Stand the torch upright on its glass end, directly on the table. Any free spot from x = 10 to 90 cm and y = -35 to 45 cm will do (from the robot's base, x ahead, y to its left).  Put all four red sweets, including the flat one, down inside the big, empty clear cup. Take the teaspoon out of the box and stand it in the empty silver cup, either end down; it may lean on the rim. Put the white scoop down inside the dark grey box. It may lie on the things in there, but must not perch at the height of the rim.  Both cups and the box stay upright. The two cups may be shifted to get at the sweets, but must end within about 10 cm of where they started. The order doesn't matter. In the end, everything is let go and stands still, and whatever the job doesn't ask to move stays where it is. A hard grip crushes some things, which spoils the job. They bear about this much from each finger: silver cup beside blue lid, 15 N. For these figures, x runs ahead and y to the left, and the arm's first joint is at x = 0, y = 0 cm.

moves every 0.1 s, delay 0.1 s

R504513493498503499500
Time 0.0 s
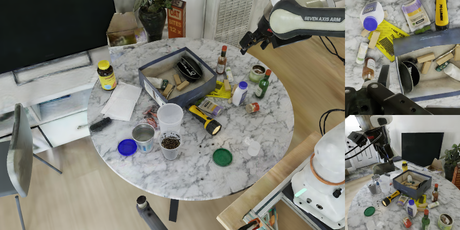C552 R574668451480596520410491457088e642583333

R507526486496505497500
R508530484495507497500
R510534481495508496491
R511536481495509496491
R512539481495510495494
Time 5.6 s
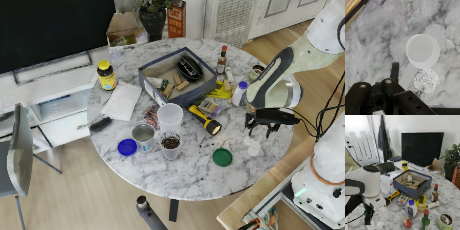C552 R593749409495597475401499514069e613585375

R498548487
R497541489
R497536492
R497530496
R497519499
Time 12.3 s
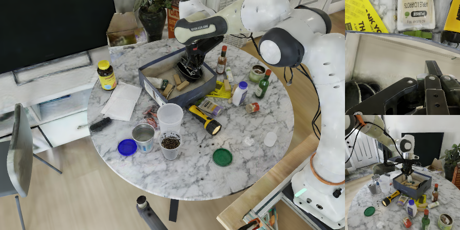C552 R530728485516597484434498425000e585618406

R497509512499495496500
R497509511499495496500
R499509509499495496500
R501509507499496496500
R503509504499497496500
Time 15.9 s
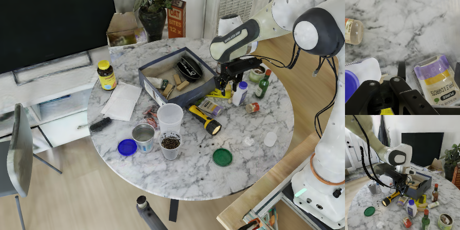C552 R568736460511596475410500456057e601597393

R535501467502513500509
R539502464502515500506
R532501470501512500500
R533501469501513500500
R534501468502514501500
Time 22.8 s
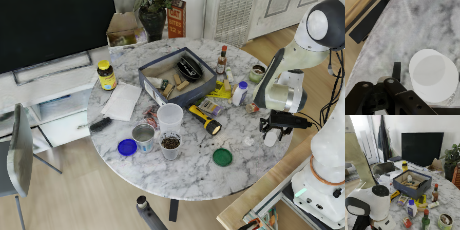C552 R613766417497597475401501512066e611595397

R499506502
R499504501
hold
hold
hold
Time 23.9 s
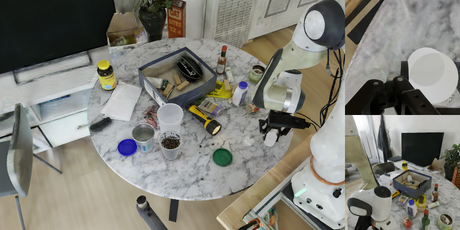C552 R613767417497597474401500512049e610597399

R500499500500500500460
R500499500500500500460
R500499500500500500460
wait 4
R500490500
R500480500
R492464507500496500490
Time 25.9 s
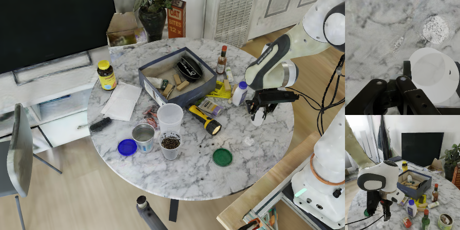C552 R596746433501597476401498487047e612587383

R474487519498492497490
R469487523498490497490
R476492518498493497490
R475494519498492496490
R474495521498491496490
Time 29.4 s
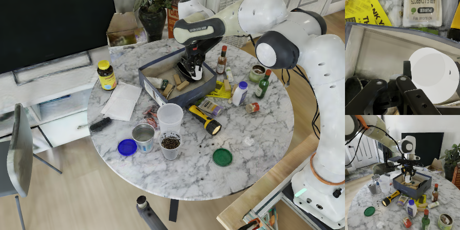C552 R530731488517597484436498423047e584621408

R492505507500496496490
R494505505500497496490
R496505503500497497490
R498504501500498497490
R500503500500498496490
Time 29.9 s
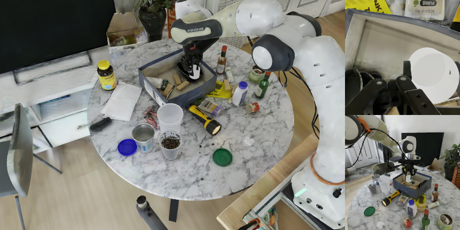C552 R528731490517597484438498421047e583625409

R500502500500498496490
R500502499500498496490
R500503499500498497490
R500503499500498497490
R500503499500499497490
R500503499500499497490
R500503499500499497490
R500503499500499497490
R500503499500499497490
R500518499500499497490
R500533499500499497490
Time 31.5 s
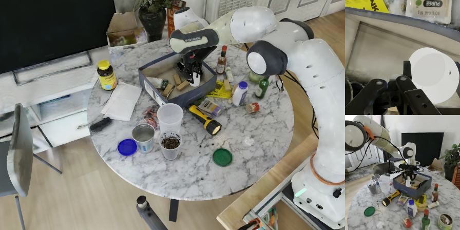C552 R529744488520596483440498420047e581632411

R496551505
R496546506
R496540506
R495534506
R495521506
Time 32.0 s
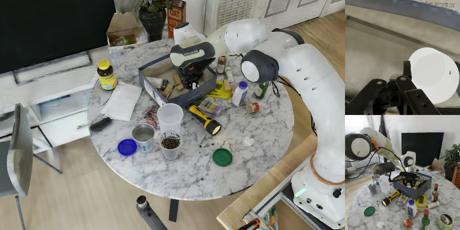C552 R529762488521596483440498420047e579642414

R495511506
R495504506
R496501505
R497501504
R498502503
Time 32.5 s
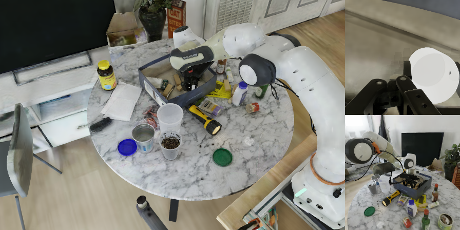C552 R529765489520596483440499420047e578645414

R498502503501501500514
R498502503501501500513
R498502502501501500513
R499502502501501500506
R499502501
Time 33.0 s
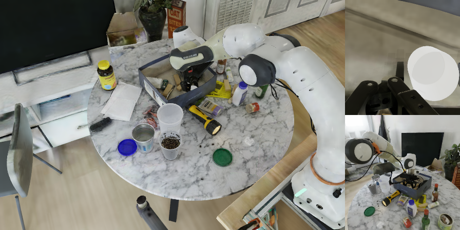C552 R528765489520597483440499420060e578646414

R499502501
R499502501
R499502501
R499502501
R499502502
R499501502
R499491501
R499481501
R499463500501504500500
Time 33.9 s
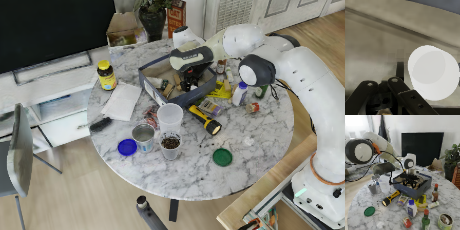C552 R528765490520597484440499420060e578645414

R500447498501507500500
R498429492500513500500
R498419484499517500500
R491417474498519500500
R485420465498521501500
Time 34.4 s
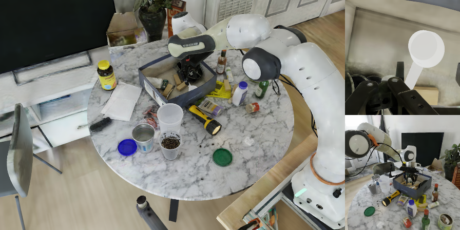C552 R525747493517598486431502427060e579637412

R474431454498521501500
R467441446498521500500
R466460445497519500500
R468475448497517500500
R471486452497515500500
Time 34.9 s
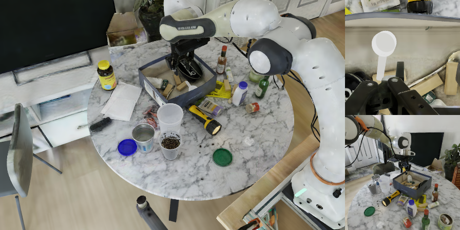C552 R511724481511598484416501446060e579624405

R483492463497512500500
R483497465498511500500
R480500465498511500500
R474503463498511501500
R478502468499508501500
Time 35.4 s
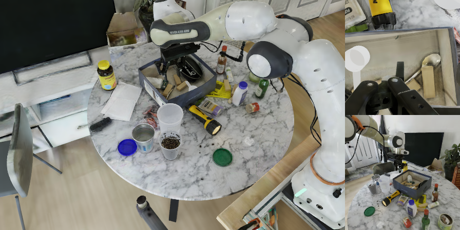C552 R500723470509598482409501459060e576623401

R477507469499506501500
R476513470499504501500
R472518468498503501500
R478517474
R477521476
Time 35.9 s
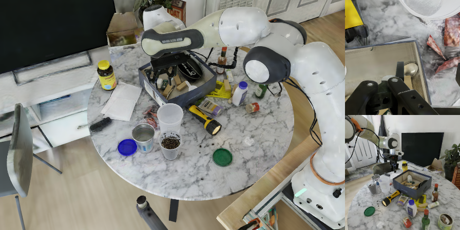C552 R490726459508598482407501463060e572624398

R475524478
R472528477
R476523482
R477527483
R478530485
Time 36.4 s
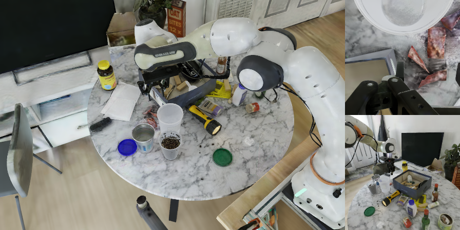C552 R483736451509598481407501463060e567630396

R478532485
R480530487
R484527490
R487523493
R489518495
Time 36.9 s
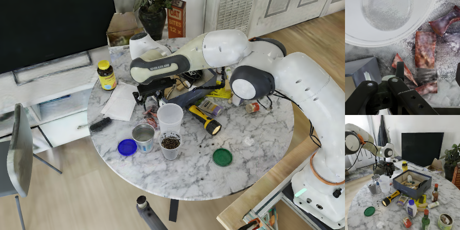C552 R477747447509598481407501463060e564638396

R491515496
R492512496
R492510495
R492509495
R492509495
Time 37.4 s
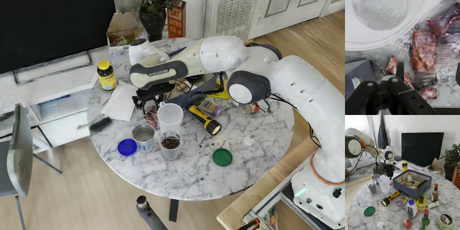C552 R476753447509598481407501463060e562642396

R493509495
R494507495
R494504495
R495502496
R495500496
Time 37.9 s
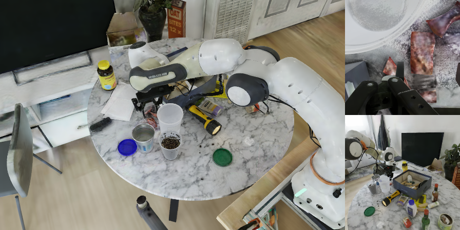C552 R475756446508598481407501463060e562645396

R495499496
R495499496
R496500496
R496500495
R496500495
R496500495
R496500495
R496500495
R496500495
R497500497
R498500499
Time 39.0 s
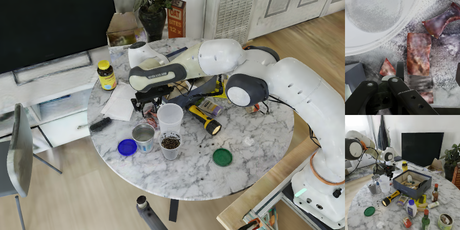C552 R474755445507598480407500464060e562645396

hold
hold
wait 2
R502500501
hold
hold
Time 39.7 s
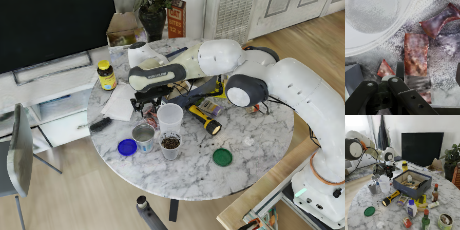C552 R474755445507598480407499464060e562645396

hold
hold
R502514501500499500489
R502525501500499500489
R502533502500498500492
R501533503
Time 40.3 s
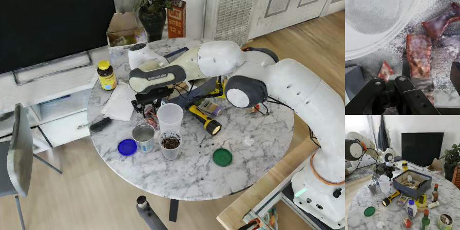C552 R475759445508598480406500465049e561647396

R500528504
R499522504
R498516505
R498512505
R498510505
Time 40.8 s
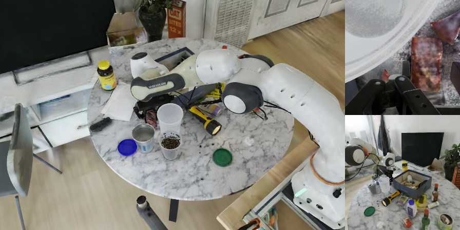C552 R476769445508598480406501465049e560654397

R498510504
R498510504
R499510504500497501500
R499508504500497501500
R499505504500497501500
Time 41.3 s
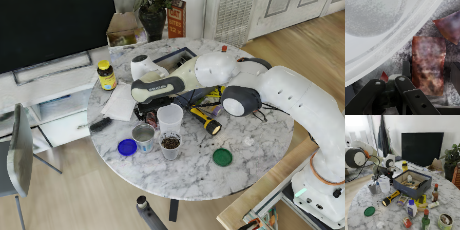C552 R475772445508598480406501465049e560657397

R500504503
R501504503
R501504502
R501504502
R502504502
R502504502
R502504502
R502504502
R502504502
R502504502
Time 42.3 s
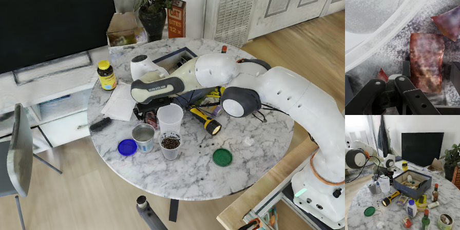C552 R475772446508598481406500465049e560658397

R502504502
R503504501
R503504501
R503504501
R503502501
R503500501
R503500501
R503500501
R503500501500498500460
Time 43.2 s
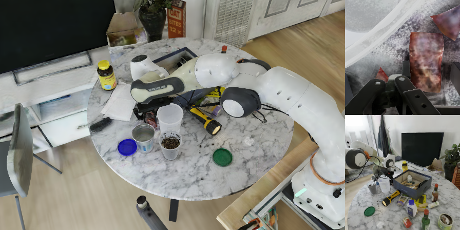C552 R474772446507598481407500464049e560658397

R503500501500498500460
R503501500500498500460
R503502499499499500465
R503502498499499500468
R503502498499499500468
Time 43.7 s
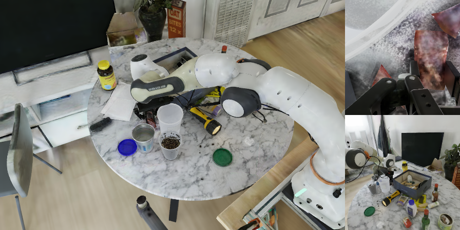C552 R474772446507598481407500464032e560658397

R503502498499499500468
R503502498
R503502498
R503502498
R503502498
R503491498
R503481499
R503459498
R504437498
R506419496
R510408494
R513430492498499498490
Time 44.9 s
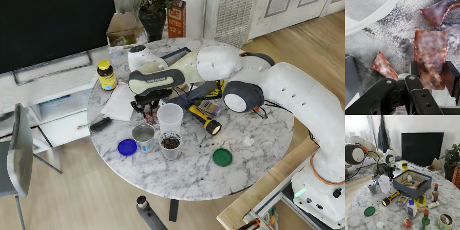C552 R472758448505598482407498463032e561650396

R516432491498499497490
R518433491498500497490
R519426491502496498490
R519418491506493500490
R524413488510489502490
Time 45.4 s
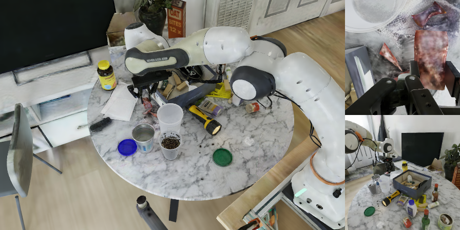C552 R471732448505598483408498462032e564634394

R525436486508491501490
R528438484509490502490
R539444479511488503490
R548443475514485505490
R555465469513486505490
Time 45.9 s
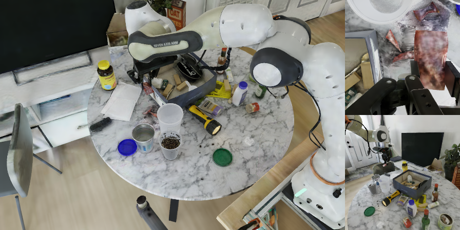C552 R474707446500600495413498451032e573613386

R560488464512487505490
R562510463511487505490
R551516470508490503490
R544524474507490503490
R536528479508490504490
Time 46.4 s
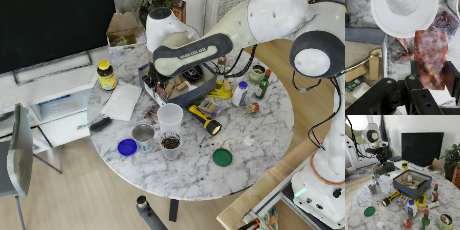C552 R488705438493600507420499440032e587595377

R531530481508490505490
R527527482507491505490
R522522484506492504490
R517516487506492504490
R513511490505493503490
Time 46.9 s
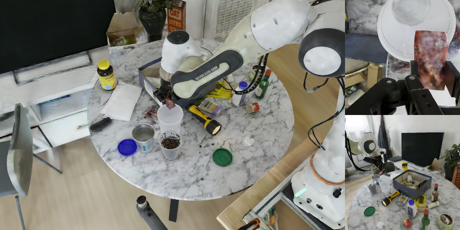C552 R495719434487598513426499433032e590593375

R511508491505494503490
R509506492504494502490
R508505492504495502490
R507505492503495501490
R506505492503495501490
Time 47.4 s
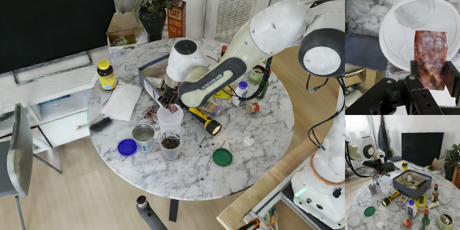C552 R497723433483597516428499430032e590593375

R505506493503495501490
R504505493503495501490
R503504494502496501490
R503501494502496501490
R502500495502497501490
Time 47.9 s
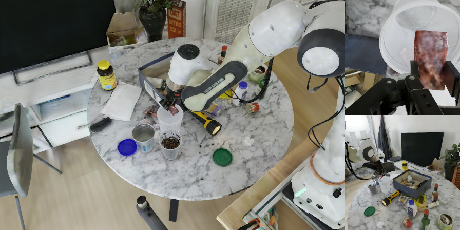C552 R498726433482597517430499429032e589593375

R503499495501497500490
R503499495501497500490
R503498494501497500490
R503498494501497500490
R503498494501497500490
R503498494501497500490
R503498494501497500490
R502498495
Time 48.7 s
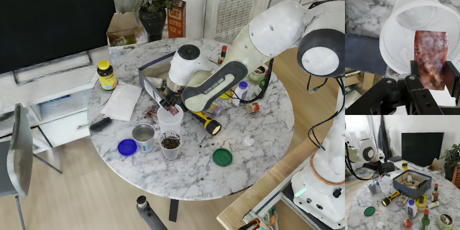C552 R498726433482597517431499428032e589593375

R502498495
R502497497
R502496498
R502496498
R502496498
R502496498
R502496498
R502496498
R501496498
